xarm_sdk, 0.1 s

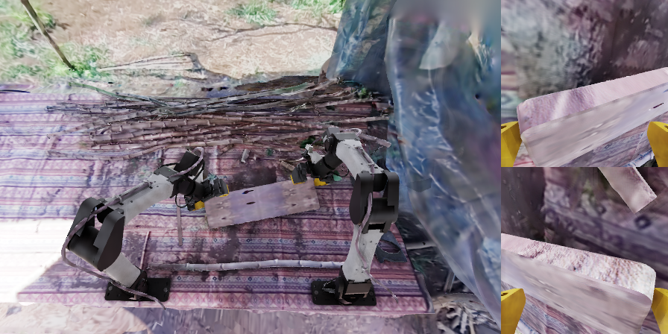R 369 -228 64, -11 45 -88, 20 -86 -47, 94. L 293 108 66, 10 -49 -87, 24 -83 50, 94. Camera -95 -19 957, 51 0 -86, 2 -100 1
right.set_servo_cartesian([369.3, -228.3, 63.7, -152.1, 0.4, 13.1])
right.set_gripper_position(850)
left.set_servo_cartesian([292.6, 108.1, 65.9, 150.1, 2.1, 15.1])
left.set_gripper_position(850)

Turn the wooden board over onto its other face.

right.set_servo_cartesian([358.8, -189.8, 61.3, -144.1, -0.7, 14.5])
left.set_servo_cartesian([280.4, 76.2, 71.5, 141.8, 2.0, 8.4])
left.set_gripper_position(840)
